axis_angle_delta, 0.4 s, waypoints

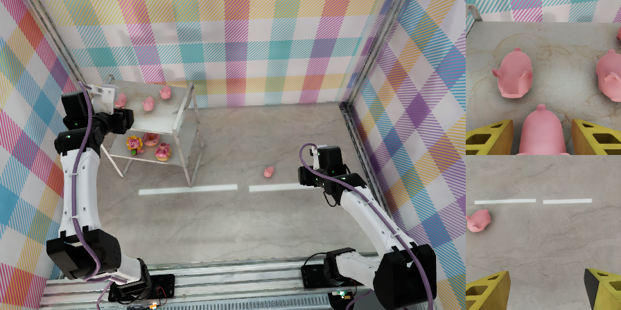R 307 -274 150, 63 0 -78, 1 -100 0, 57. L 433 330 356, 84 -17 -51, -19 -98 0, 41. Camera -161 28 977, 56 -3 -83, -6 -100 0

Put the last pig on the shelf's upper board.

right gripper: 5.8
left position: -1.1 -0.6 4.6; rotation: 0.17 -0.98 0.05 8.1; gripper: 5.2
